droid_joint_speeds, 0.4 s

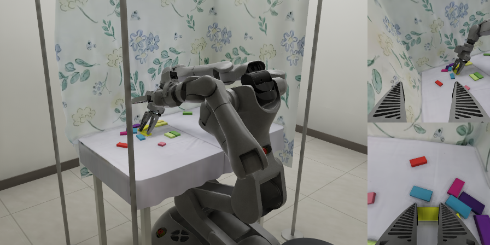R joints 25 -7 -111 -38 58 -12 69, 619 95 28, -5 58 -82, 99 10 1, 52. L joints 134 15 -151 -164 -127 60 -18, 266 317 309, 93 -4 -37, -15 -95 -26, 119. Camera -963 1163 765, 72 -61 -34, -65 -76 0

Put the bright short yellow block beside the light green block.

[0.09, -0.07, 0.01, -0.15, 0.02, -0.08, -0.01, 0.66, 0.00, 0.00, 0.00, 0.00, 0.00, 0.00, 0.00, 0.01]
